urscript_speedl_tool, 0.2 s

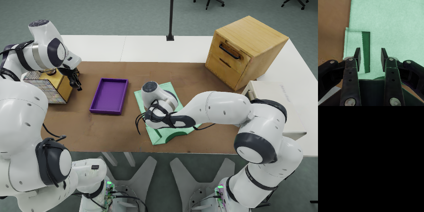R -38 925 519, 3 100 6, 84 -6 54, 36. L -425 674 586, 2 100 0, 37 -1 -93, 34. Camera 1008, -1 83 56, 100 1 0

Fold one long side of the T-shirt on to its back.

speedl(in_tool([0.008, 0.001, 0.048, 0.05, 0.00, 0.04]), a=5) # right
rq_move(153) # right
speedl(in_tool([-0.022, 0.007, -0.008, 0.00, 0.00, 0.00]), a=5) # left
rq_move(158) # left
